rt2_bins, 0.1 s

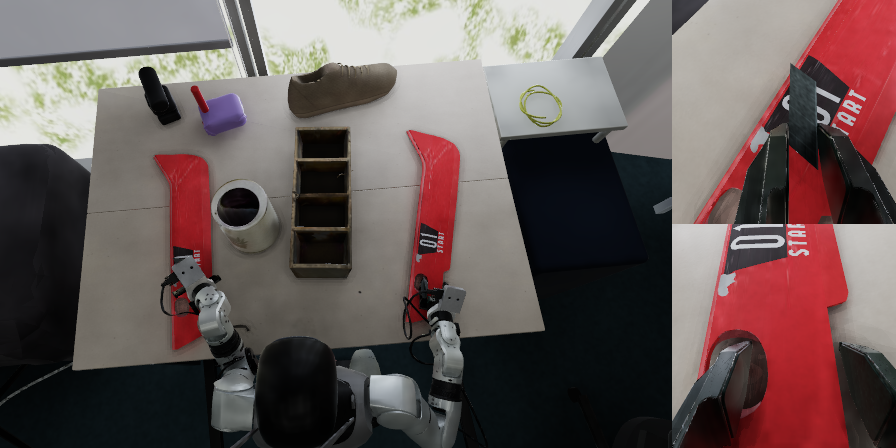R 246 -299 15, 86 -7 -50, -21 -95 -22, 54. L 294 311 67, 60 58 -55, 59 -79 -19, 16. Camera 47 -48 1059, 34 -1 -94, -5 -100 -1

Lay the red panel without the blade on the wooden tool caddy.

0 128 128 128 128 128 128 215 128 128 128 128 128 128 255
